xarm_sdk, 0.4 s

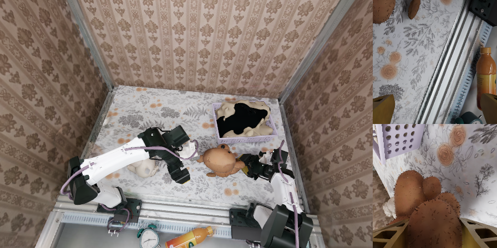R 233 -255 99, 46 62 -64, -49 -42 -76, 40. L 132 21 213, -16 -44 -88, -86 -38 34, 80. Camera -115 -4 962, 54 3 -84, 9 -100 1
right.set_servo_cartesian([233.3, -255.4, 99.2, -130.1, 6.3, -42.0])
right.set_gripper_position(347)
left.set_servo_cartesian([131.7, 21.5, 212.7, 158.8, -18.6, -59.1])
left.set_gripper_position(690)

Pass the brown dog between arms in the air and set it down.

right.set_servo_cartesian([225.2, -251.6, 76.1, -130.1, 8.4, -41.6])
right.set_gripper_position(0)
left.set_servo_cartesian([67.2, 25.3, 181.6, 165.0, -12.0, -72.7])
left.set_gripper_position(738)
